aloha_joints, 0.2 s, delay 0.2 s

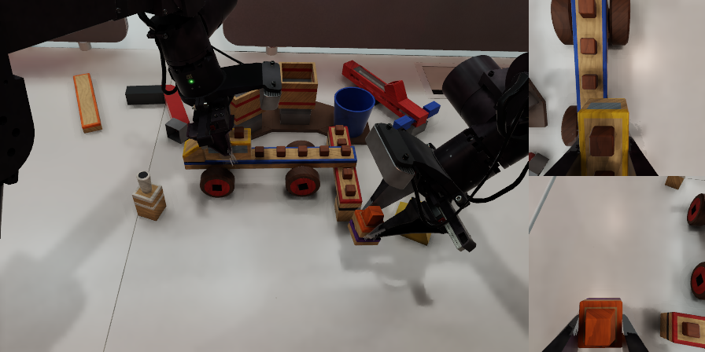R joints 17 91 62 -51 -43 -79, 252 -104 103, -13 69 -71, 99 16 -2, 31. L joints -24 121 109 -70 13 64, 386 85 102, 0 -27 -96, -100 -1 1, 31. Camera -74 40 533, 68 -2 -74, 0 -100 2
[-0.419, 2.107, 1.904, -1.213, 0.230, 1.124, 0.35, 0.298, 1.594, 1.074, -0.895, -0.757, -1.382, 0.35]

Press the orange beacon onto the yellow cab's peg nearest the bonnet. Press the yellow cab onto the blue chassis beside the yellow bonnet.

[-0.404, 2.160, 1.967, -1.229, 0.233, 1.142, 0.00, 0.298, 1.594, 1.074, -0.895, -0.757, -1.382, 0.00]
